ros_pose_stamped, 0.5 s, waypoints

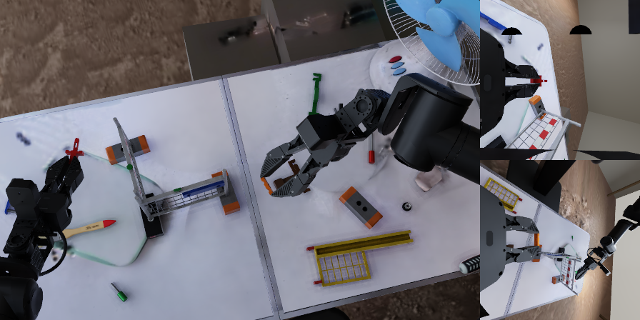R 396 -133 188, -11 66 -75, 99 16 0, 36. L 615 254 67, 80 -33 -50, -38 -92 0, 13. Camera 150 21 1112, 32 -11 -94, -33 -94 0
right_pose: {position: {x: 0.3961, y: -0.1330, z: 0.1880}, orientation: {x: -0.604, y: -0.713, z: -0.231, w: 0.272}}
right_gripper: {position: 0.0364}
left_pose: {position: {x: 0.6148, y: 0.2543, z: 0.0669}, orientation: {x: 0.851, y: -0.168, z: 0.488, w: 0.098}}
left_gripper: {position: 0.0126}

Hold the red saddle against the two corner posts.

right_pose: {position: {x: 0.4078, y: -0.1056, z: 0.2377}, orientation: {x: -0.606, y: -0.695, z: -0.259, w: 0.286}}
right_gripper: {position: 0.0000}
left_pose: {position: {x: 0.6020, y: 0.2510, z: 0.0778}, orientation: {x: 0.840, y: -0.216, z: 0.483, w: 0.120}}
left_gripper: {position: 0.0000}
